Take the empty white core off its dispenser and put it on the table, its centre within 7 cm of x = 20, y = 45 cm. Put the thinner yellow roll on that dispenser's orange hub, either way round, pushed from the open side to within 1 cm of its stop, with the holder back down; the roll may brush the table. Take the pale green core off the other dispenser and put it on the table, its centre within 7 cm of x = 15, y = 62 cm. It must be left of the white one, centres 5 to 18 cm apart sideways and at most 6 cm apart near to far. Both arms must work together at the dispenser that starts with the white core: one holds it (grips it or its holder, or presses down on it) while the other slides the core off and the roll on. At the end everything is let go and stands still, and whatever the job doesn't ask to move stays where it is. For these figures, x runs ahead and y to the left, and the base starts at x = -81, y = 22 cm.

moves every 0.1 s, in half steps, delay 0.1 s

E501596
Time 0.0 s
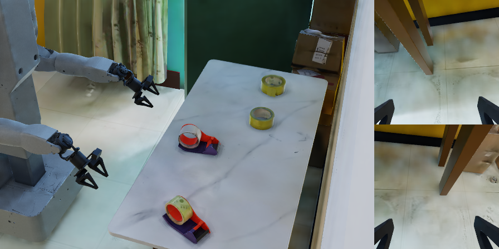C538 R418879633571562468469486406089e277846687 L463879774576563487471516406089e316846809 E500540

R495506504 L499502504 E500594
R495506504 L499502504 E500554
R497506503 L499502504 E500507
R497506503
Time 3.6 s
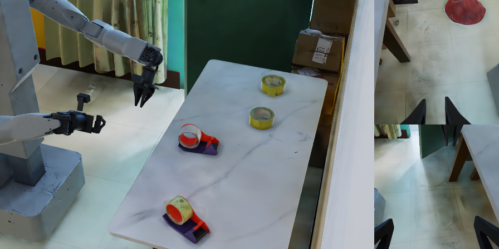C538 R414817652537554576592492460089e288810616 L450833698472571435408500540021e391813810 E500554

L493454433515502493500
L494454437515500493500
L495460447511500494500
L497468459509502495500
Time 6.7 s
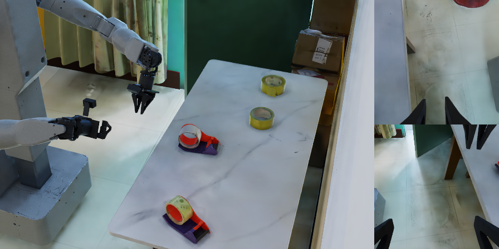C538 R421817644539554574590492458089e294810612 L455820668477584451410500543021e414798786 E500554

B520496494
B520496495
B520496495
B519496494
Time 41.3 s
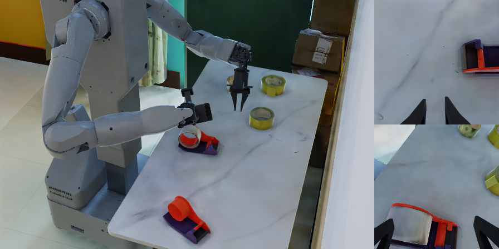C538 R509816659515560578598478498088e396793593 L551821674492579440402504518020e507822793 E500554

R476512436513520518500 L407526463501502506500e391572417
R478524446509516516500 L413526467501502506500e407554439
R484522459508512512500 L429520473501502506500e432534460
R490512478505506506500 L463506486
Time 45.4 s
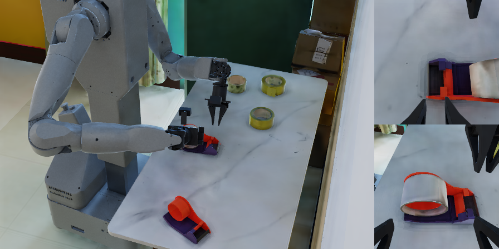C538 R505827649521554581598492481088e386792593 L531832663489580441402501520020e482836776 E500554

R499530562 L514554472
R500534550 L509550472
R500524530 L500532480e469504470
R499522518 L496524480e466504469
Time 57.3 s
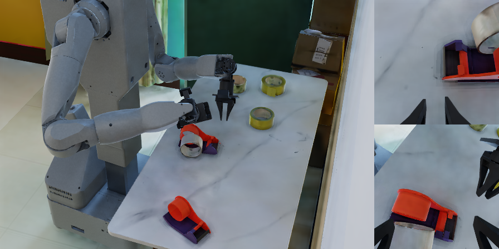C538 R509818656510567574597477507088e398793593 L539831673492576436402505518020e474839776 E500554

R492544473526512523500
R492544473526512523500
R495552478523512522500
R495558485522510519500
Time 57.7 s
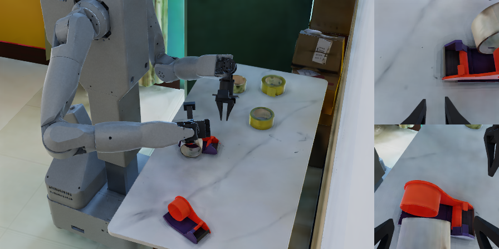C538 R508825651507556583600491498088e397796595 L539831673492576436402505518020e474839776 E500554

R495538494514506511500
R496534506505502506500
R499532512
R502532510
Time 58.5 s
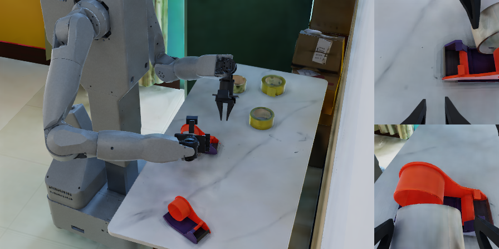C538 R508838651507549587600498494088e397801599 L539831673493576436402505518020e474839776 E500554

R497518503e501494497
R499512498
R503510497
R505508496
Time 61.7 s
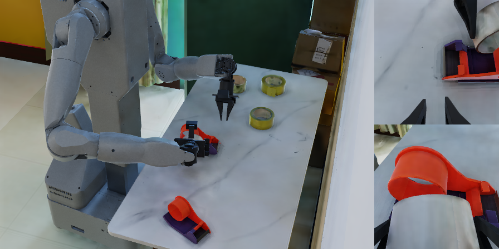C538 R508844652506549587600499494088e397802599 L539831673493576436402505518020e474839776 E500554

R498504486
R497502488
R497498493501500502484
R497496497501500502484
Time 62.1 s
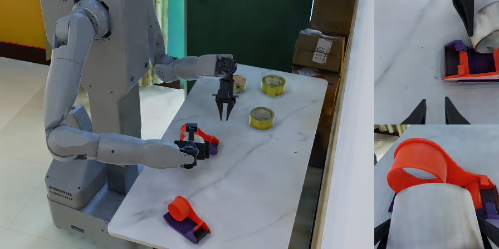C538 R508845650506549587600499493084e397802599 L539831673493576436402505518020e474839776 E500554

R497496499500500500489
R498496501500500500489
R498496501500500500489
R500496500
R500496500
R500496500
R500496500
R500496500
R500496500
hold
hold
R500496500
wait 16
R499468487 L515478513497498497500
R496438477 L532462527494498496500
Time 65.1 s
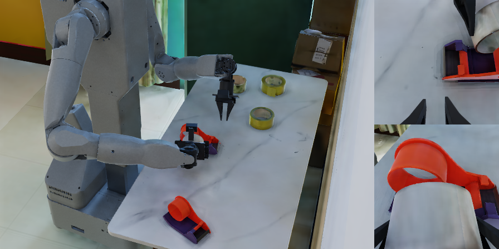C538 R508844650506549587600499493084e397801599 L539831674493576435402505517020e475839776 E500554

R496422477494494496490 L539454533493498494500
R503418483489492490490 L535458530496498495500
R506430495489492490490 L521466521496500495500e527488525
R508436512484486488490 L524462524494500496500e529486531
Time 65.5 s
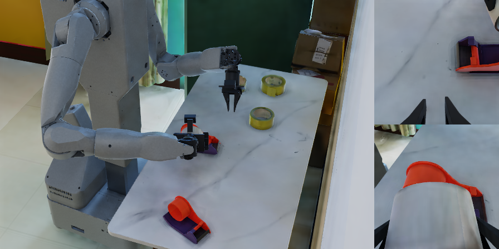C538 R508829647506552585600493497084e397796595 L547823680497573431401509514020e479838779 E500554

R511434526475480483490 L535458535495498494500
R521442543472478477490 L542452536493496494500
R529454550473478475490e550482493 L542448534493496494500
R534474561474476477490e559492500 L536450532493498494500e533482529
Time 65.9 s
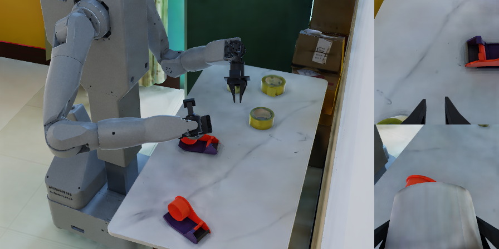C538 R511820652503567574597482512084e403793594 L554815687501570428401513511020e484836784 E500554

R535486568472476477490 L535450535493498494500e536480536
R540488570474478477490 L542450540494496492500
R537492573477478478490 L546450539494496492500
R537498573477478478490 L539450533493498494500
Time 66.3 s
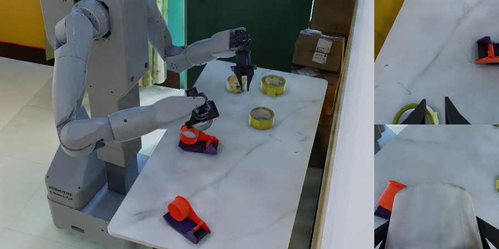C538 R517820664504580560591472531084e414794595 L562806694506566425402518508020e489833789 E500554

R537500573477478478490 L535450530491498495500e533478529
R537498573477478478490e573498520 L536452532493498494500e533476535
R537498573477478478490e573494522 L545454541495496494500
R539496568475478478490 L545450541495496494500
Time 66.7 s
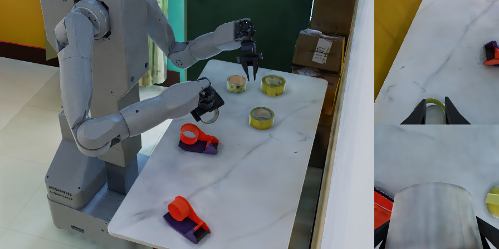C538 R523824677508589546581467549084e426796600 L570797701510561422403522505020e495830793 E500554

R542498569475478478490 L536450532493498494500e530476524
R539502572478478479490 L535452530493498494500e530474528
R533506575478478481490 L543454538495496494500
R535508572478478479490 L546452539493496494500
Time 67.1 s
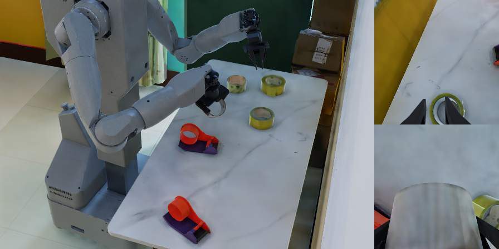C538 R531825689516593532568466565084e439796606 L577788708514557419403525502020e500827797 E500554

R535510572476480480490e570488534 L542450534493498494500
R536508571478480479490e571484536 L521470517e520478524
R541504567478480479490 L507486506e512484527
R542504564478482479490 L502498504
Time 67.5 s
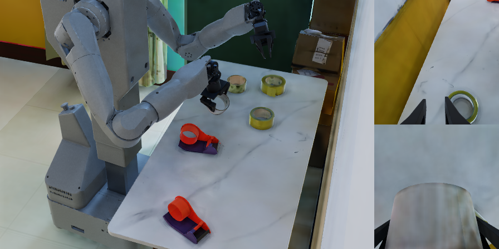C538 R537830702525595519554470579084e451796613 L582781712516553417404529500020e503824799 E500554

R539510568478482481490
R533516573479480483490 L497500497
R534516570477480482490 L498500496
R536514570476480480490 Le502492514
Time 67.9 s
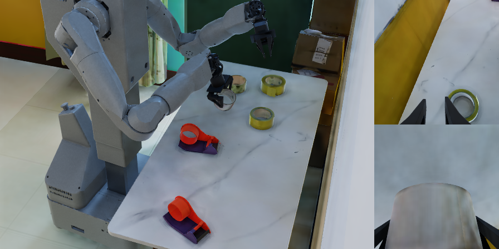C538 R543834714535593507540478589084e462796622 L582781712516554417404529500020e504823801 E500554

R536514570478480479490e559482553 Le501492517
R534520566476480480490e554482552
R532520556476480480490 L502496505
R522510540485486487490 L501496502
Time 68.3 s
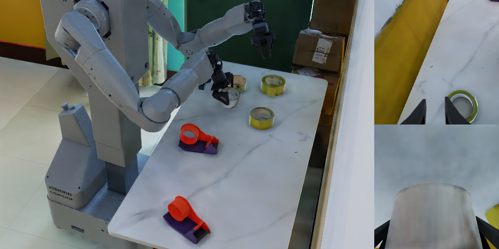C538 R549840725548588497525490596084e471795631 L582782711516554417404528500020e504823802 E500554

R516512530488488488490
R515516519485490487490
R513522514484490489490
R507518516490490491490e495522524
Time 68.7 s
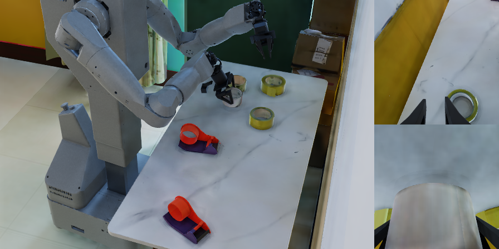C538 R552844729554584493518497598084e474795636 L582782712516554417404528500020e504822803 E500554

R507506515495494494490e489526520 Le501492513
R500510509 Le502492514
R495518504
R500514504
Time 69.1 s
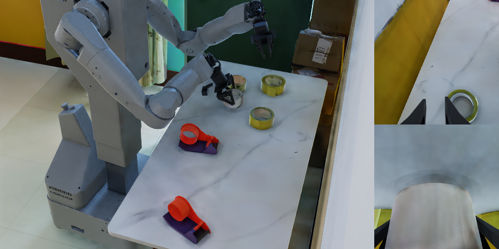C538 R553846731557582492515499599084e472799638 L582782712516554417404528500020e505822804 E500554

R502512504e486522513 L499498498
R500514504e482526514 L499496498
R494514505 L499496498
R494510505
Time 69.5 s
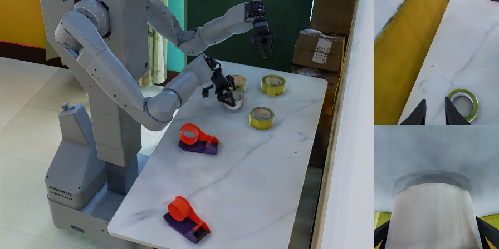C538 R553848731557582492515499599084e471802639 L582782712516554417404528500020e505822804 E500554

hold
R501496502
R503496501
R503496503
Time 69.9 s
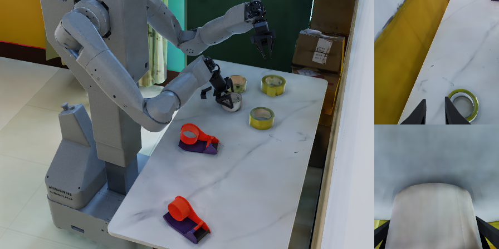C538 R552850731556582492515499599084e470802640 L582782712516554417404528500020e505822804 E500554

R501496502
R501496502
hold
R500496500
R500496500
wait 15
R500496500500500500514
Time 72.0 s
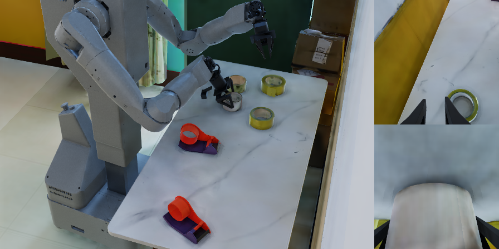C538 R552850731557582492515499599084e470803640 L582782712516554417404528500020e505822804 E500554

R500496500500500500506
R500498500500500500505
hold
hold
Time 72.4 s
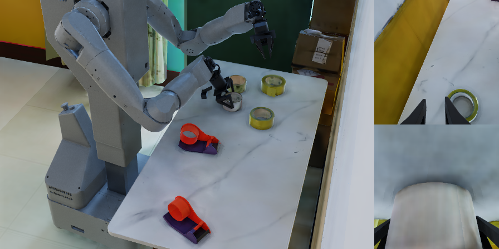C538 R552850731557582492515499599088e470802640 L582782712516554417404528500020e505822804 E500554

hold
R484478503
R468460506
R468430506
R479414503
R506418480
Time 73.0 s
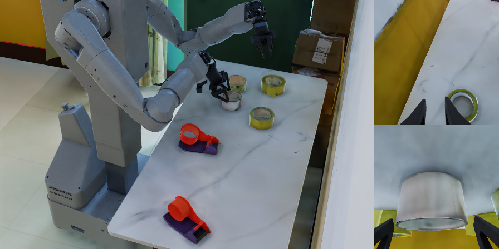C538 R546839733556582493514499599088e471800638 L582782712516554417404528500020e505822804 E500554

R521434469
R534464450
R540484438
R543494435498502501460
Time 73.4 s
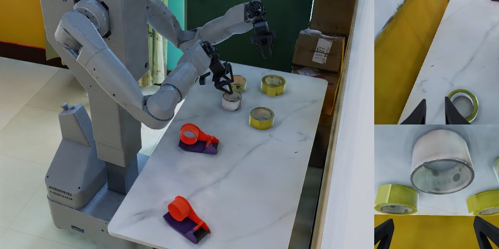C538 R552829727557582494513498599088e472795634 L582782712516554417404528500020e505822804 E500554

R542498433496502502460e497466464
R544498437498502501464e498466466
R548490435500502500484
R545496434
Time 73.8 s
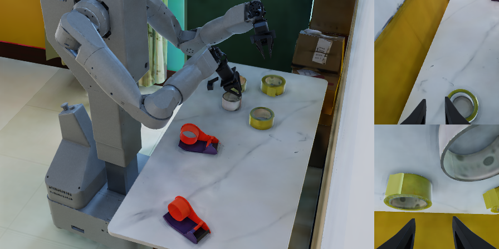C538 R560829718557582493513499599039e472791629 L582782712516554417404528500020e505822804 E500554

R545498434
R543498435
R544496437
R527494457
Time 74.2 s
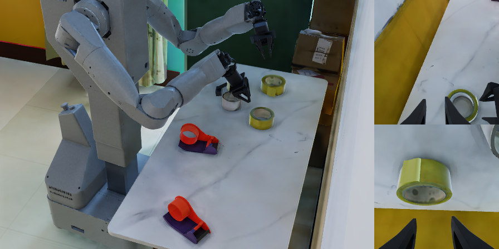C538 R569829705557582493513499599038e471787624 L582782712516554417404528500020e505822804 E500554

R524494461
R523496463
R526498460
R517498468
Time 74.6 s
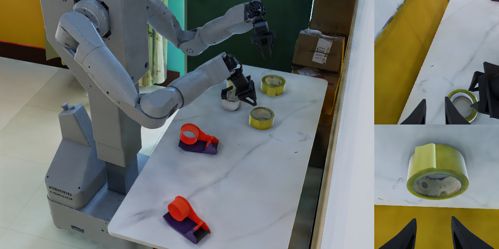C538 R573828700557582493513499599038e470786623 L582782712516554417404528500020e505822804 E500554

R515496474
R514496478
R513496479
R512496477
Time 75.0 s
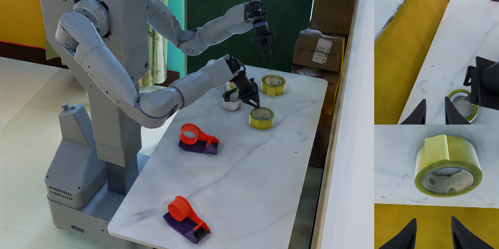C538 R576828696557582493514499599038e470784621 L582782712516554417404528500020e505822804 E500554

R511496480
R511496480
R511496480
R511496480497502499500
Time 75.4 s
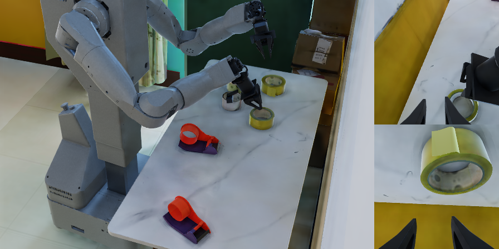C538 R578828694557582493514499599038e470784621 L582782712516554417404528500020e505822804 E500554

R507496486
R501498493
R500498496
R500498496
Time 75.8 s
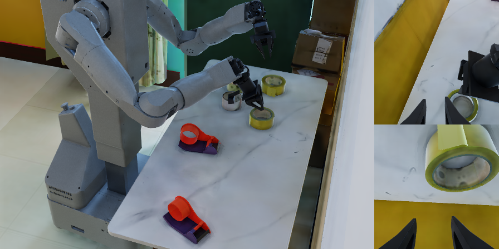C538 R579828692557582492514500599038e470783621 L582782712516554417404528500020e505822804 E500554

R500498496
R500498496
R500498496
R500498496
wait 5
R509522496
R516544493
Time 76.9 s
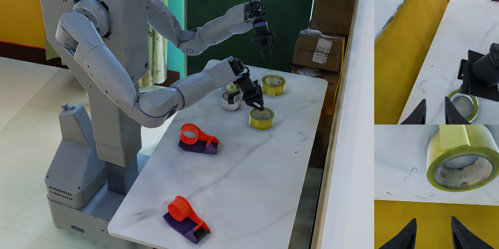C538 R580828691558581492514500599038e470784621 L582782712516554417404528500020e505822804 E500554

R513538494
R502538504
R499534513
R502532510
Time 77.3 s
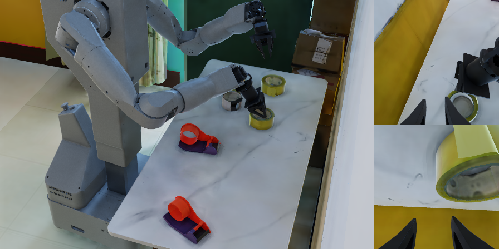C538 R582836689558581491515500599038e470785622 L582782712516554417404528500020e505822804 E500554

R501528506
R499516507
R499510507
R500510509
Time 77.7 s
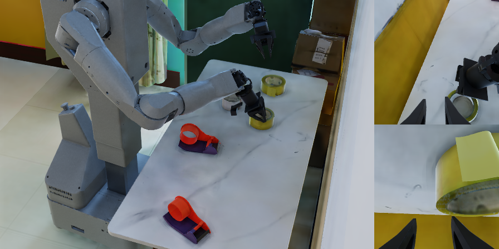C538 R582840688557582491515501599038e469787622 L582782712516554417404528500020e505822804 E500554

R499514507
R498518510
R498516510
R499512507
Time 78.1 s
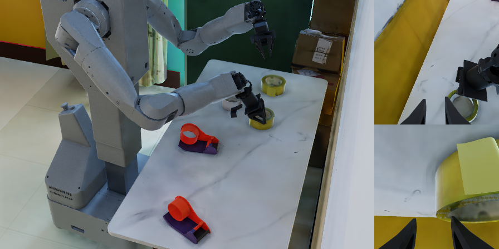C538 R583843688557581491515501599038e469788623 L582782712516554417404528500020e505822804 E500554

R500506509
R499502507
R500498509
R500498509
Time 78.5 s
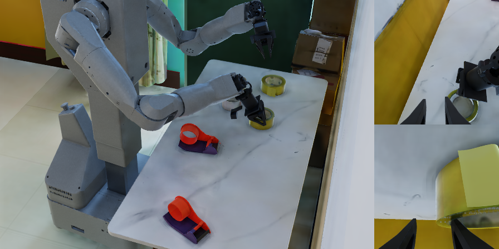C538 R583844688557581491515501599038e469788623 L582782712516554417404528500020e505822804 E500554

R500498509
R500498509
R498498505
hold
hold
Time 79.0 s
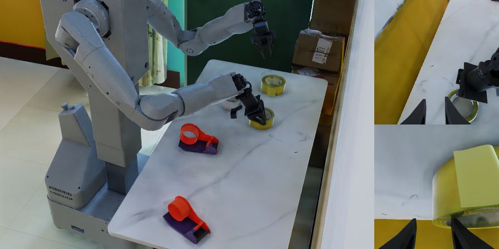C538 R582845689557581491515500599038e469789624 L582782712516554417404528500020e505822804 E500554

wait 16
R500498504
R499500507
R497502508
R496502511
R497500508501498502461
R499498503500498500461
R500496500500500500476
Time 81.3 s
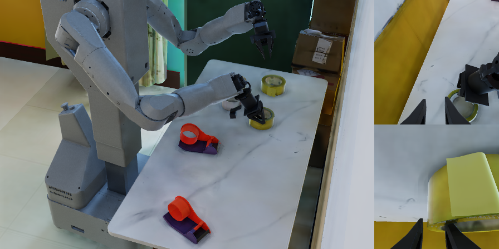C538 R582846691557582492515500599014e469789624 L582782712516554417404528500020e505822804 E500554

R502496499500500500486
R500496500500500500486
R500496500500500500486
R501474497501502502490
R499452498
R487446495510512509490
